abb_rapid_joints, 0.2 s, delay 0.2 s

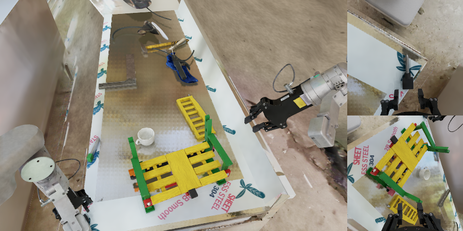R joints 138 54 -129 -82 44 -43 66, 455 -187 271, 16 63 -76, 41 66 63, 27. L joints -133 52 144 -95 -22 -31 -74, 383 306 48, -10 -7 -99, -55 83 0, 36. Camera 121 71 694, 68 -10 -73, -15 -99 0
T_ROB_R: MoveAbsJ [138.0,54.5,-128.5,-82.1,43.8,-42.5,66.3], vmax, fine, tool0;
T_ROB_R: g_MoveTo 26.8;
T_ROB_L: MoveAbsJ [-133.3,51.8,143.8,-94.7,-22.1,-30.5,-73.8], vmax, fine, tool0;
T_ROB_L: g_MoveTo 36.3;

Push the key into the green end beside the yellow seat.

T_ROB_R: g_MoveTo 26.5;
T_ROB_L: MoveAbsJ [-127.3,54.2,139.4,-95.8,-17.6,-28.5,-73.0], vmax, fine, tool0;
T_ROB_L: g_MoveTo 35.5;
